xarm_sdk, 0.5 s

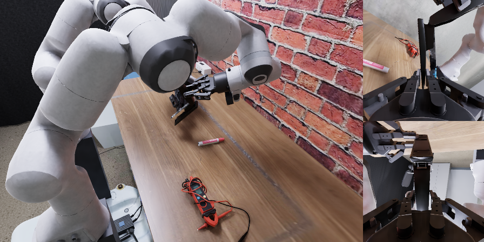R 465 -42 263, -80 49 -34, -46 -87 -17, 29. L 462 21 120, -47 -87 -18, -76 29 58, 11. Camera 120 -705 688, 34 72 -61, 90 -43 0
right.set_servo_cartesian([465.0, -41.6, 263.1, -153.5, 67.6, -2.8])
right.set_gripper_position(295)
left.set_servo_cartesian([461.6, 21.2, 120.2, 107.4, -53.0, -42.4])
left.set_gripper_position(108)

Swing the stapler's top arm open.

right.set_servo_cartesian([475.5, -42.6, 277.1, -128.2, 77.2, 23.1])
right.set_gripper_position(2)
left.set_servo_cartesian([469.5, 24.9, 125.2, 106.8, -53.6, -41.8])
left.set_gripper_position(0)
